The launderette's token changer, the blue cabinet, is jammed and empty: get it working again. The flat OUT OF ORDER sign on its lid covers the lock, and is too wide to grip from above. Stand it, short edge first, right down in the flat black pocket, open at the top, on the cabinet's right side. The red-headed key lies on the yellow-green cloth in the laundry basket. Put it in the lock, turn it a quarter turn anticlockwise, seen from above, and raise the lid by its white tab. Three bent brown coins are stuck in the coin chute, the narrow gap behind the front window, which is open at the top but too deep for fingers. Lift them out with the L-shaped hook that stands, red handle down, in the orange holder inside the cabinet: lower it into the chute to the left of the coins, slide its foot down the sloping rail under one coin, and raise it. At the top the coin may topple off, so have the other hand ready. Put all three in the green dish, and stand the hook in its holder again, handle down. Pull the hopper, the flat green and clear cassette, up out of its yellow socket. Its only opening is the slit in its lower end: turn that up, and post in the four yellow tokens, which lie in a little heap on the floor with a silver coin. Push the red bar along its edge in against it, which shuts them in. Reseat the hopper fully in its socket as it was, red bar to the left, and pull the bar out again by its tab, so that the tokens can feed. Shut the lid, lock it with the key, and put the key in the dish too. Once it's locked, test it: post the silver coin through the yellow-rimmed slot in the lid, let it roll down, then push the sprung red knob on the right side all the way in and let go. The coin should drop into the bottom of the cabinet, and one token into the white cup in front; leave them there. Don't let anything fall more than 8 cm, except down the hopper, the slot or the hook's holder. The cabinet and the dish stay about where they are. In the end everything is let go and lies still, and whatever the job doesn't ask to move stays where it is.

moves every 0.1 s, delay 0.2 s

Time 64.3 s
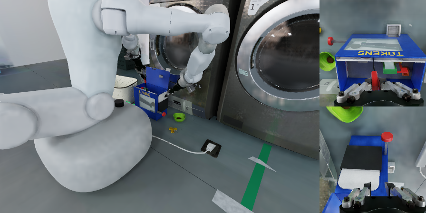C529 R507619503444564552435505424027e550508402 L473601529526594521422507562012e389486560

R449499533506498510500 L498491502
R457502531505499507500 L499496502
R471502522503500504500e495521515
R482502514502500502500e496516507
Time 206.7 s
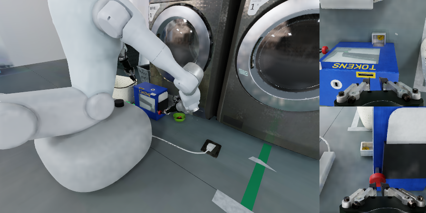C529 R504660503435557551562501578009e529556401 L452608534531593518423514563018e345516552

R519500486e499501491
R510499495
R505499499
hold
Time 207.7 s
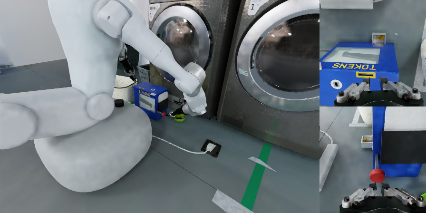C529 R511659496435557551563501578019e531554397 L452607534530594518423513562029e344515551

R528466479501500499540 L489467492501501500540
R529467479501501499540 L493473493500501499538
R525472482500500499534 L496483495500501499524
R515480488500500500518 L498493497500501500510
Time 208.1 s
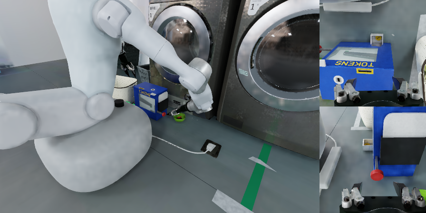C529 R520648489436557552563500577078e534548390 L448596532531593518423513562086e341512550

R511486494500500500507 L500498498
R504495496
R502498500
hold
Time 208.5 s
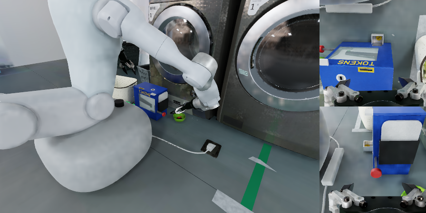C529 R525642485436557551563501578096e536543386 L448594532531593518423513562096e339510550

hold
hold
hold
hold
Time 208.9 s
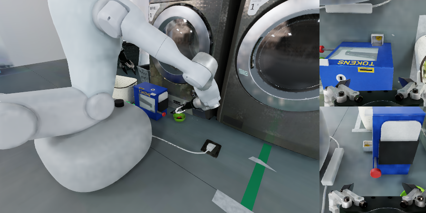C529 R525642485436557551563501578096e536543386 L448594532531593518423513563096e339510550

hold
hold
hold
hold
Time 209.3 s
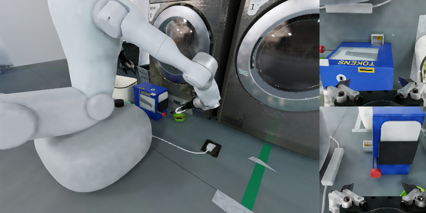C529 R525642485436557551563501578096e536543386 L448594532531593518423513563096e339510550

hold
hold
hold
hold
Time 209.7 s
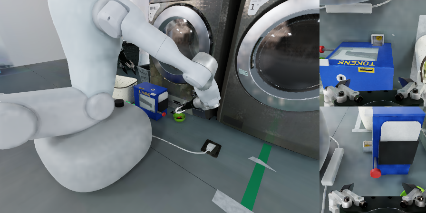C529 R525642485436557551563501578096e536543386 L448594532531593518423513563096e340510550

done
